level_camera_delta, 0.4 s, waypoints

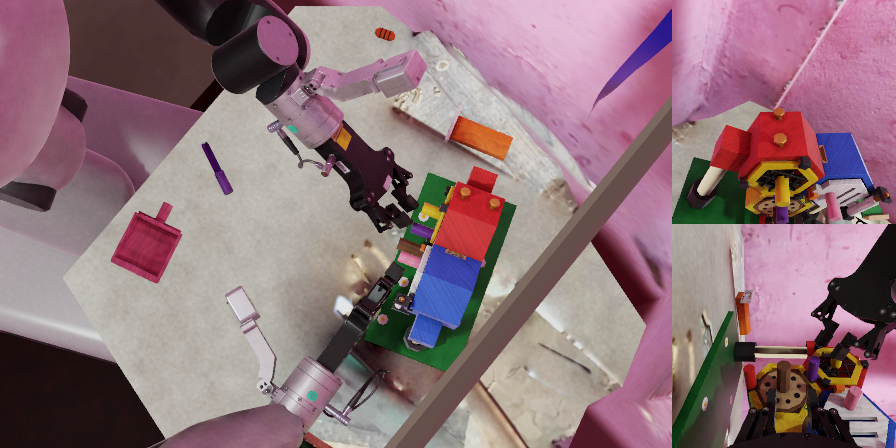R 66 1247 157, 59 -1 80, -2 -100 0, 29. L 79 1197 231, 66 49 -57, -32 -50 -80, 20. Camera 1343, 0 98 18, 100 0 0

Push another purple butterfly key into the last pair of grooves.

R477507510496496516501 L480518520502504496499
